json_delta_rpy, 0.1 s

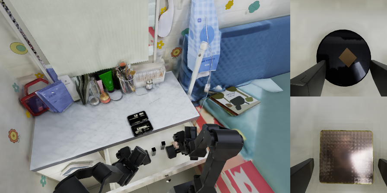R 255 -284 -113, 41 2 -91, 6 -100 0, 74. L 249 -18 -87, 49 -17 -85, 5 -97 23, 50. Camera 7 -15 747, 60 -16 -79, -26 -97 0

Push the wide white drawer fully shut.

{"right": {"position": {"x": -0.4, "y": 0.1, "z": 5.4}, "grip": 0.87}, "left": {"position": {"x": -4.8, "y": 0.3, "z": 4.1}, "rotation": {"roll": 0.4, "pitch": 0.6, "yaw": -0.4}, "grip": 0.11}}
